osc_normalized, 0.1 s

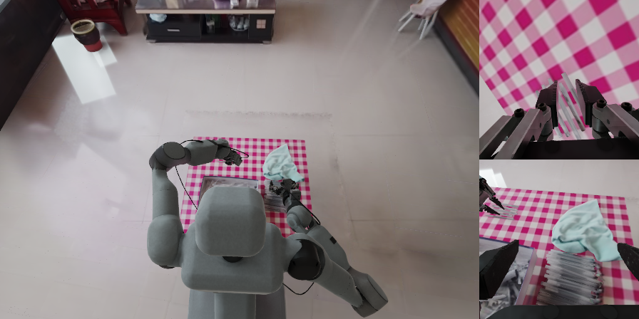R 420 -205 270, 80 13 -58, 15 -99 -2, 100. L 625 46 86, 31 -18 -93, -82 45 -36, 19. Camera -134 -32 1446, 49 3 -87, 5 -100 -1

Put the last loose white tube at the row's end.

[0.000, 0.000, 0.000, 0.000, 0.000, 0.000, -1.00, -0.035, -0.023, 0.001, 0.003, 0.016, -0.021, 0.61]
